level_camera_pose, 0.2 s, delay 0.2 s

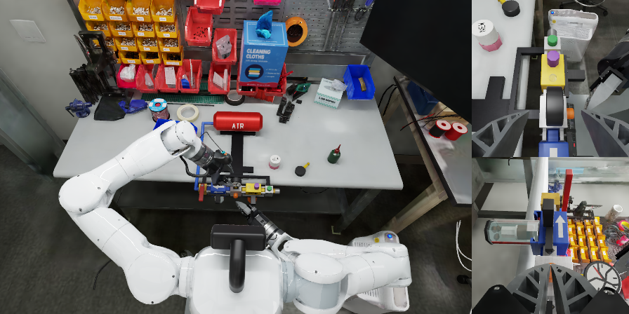R 15 1035 481, -69 0 72, 0 -100 1, 0. L -10 944 541, 58 82 -2, -3 -1 -100, 50. Camera 1061, 1 83 56, 100 -1 0
R504759370431500572500400501000 L497736385558582498497499400050

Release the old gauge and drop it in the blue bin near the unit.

R504759373431500572500400500000 L501741385558582498497499400050
